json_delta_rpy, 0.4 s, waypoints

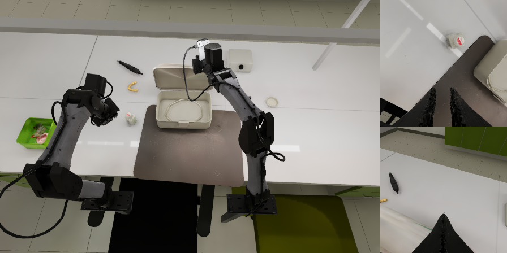R 579 -59 281, 84 35 -42, 39 -92 0, 0. L 299 287 215, 32 -3 -95, 63 -74 24, 19. Camera -145 -26 971, 47 -1 -88, 2 -100 2

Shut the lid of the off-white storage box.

{"right": {"position": {"x": 1.1, "y": 0.1, "z": -20.7}, "rotation": {"roll": -1.6, "pitch": 3.2, "yaw": 0.2}}, "left": {"position": {"x": -0.1, "y": 0.0, "z": -0.1}, "grip": 0.21}}
